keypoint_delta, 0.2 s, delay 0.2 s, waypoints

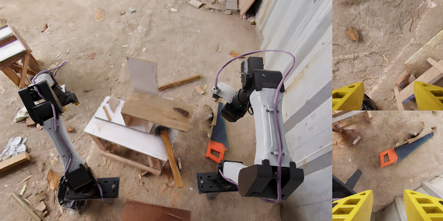R 235 622 386, -9 97 23, 62 -13 77, 35. L -519 903 593, 9 99 8, 88 -12 45, 56. Camera 1132, 0 85 53, 100 0 0

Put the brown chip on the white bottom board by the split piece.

R499500499504499505498500498 L446621485453507525476493476
